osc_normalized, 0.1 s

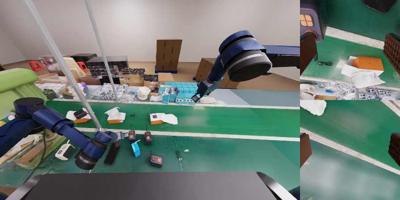R 424 -310 457, 44 -26 -86, 31 -85 42, 75. L 333 216 171, 46 14 -88, -28 96 0, 67. Base. Camera 19 1 760, 79 -1 -62, -1 -100 0

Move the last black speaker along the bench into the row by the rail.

[-0.017, 0.179, -0.207, -0.025, 0.085, 0.144, -0.98, 0.000, 0.000, 0.000, 0.000, 0.000, 0.000, -0.81, 0.000, 0.000, 0.000]
